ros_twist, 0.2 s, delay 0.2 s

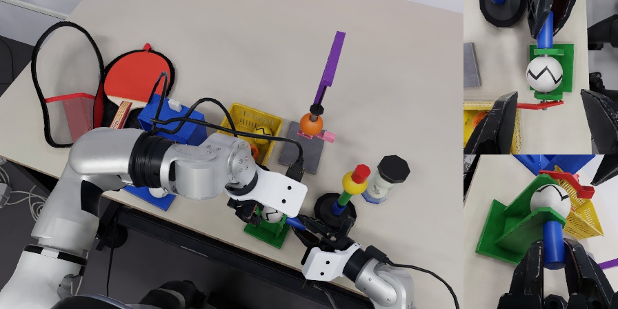R 303 -76 73, 31 90 -31, 71 0 70, 16. L 292 -12 118, 17 -34 -93, -98 -1 -18, 53. Camera 74 -59 687, 43 21 -88, 44 -90 0

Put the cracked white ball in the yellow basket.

right_twist: {linear: {x: 0.000, y: 0.000, z: 0.000}, angular: {x: 0.00, y: 0.00, z: 0.00}}
right_gripper: {position: 0.000}
left_twist: {linear: {x: -0.002, y: 0.002, z: -0.004}, angular: {x: 0.04, y: 0.03, z: -0.01}}
left_gripper: {position: 0.054}
